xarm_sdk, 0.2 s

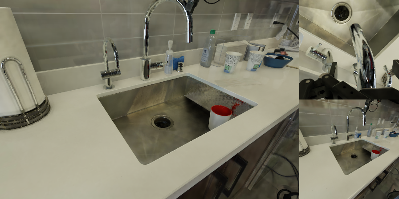R 607 151 316, 6 33 -94, -67 71 21, 84. Camera 117 606 329, 73 -44 -52, -51 -86 2
arm.set_servo_cartesian([606.6, 151.0, 315.8, 167.7, 15.6, -139.9])
arm.set_gripper_position(850)

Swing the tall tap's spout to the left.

arm.set_servo_cartesian([612.3, 156.4, 319.3, 167.0, 16.2, -140.8])
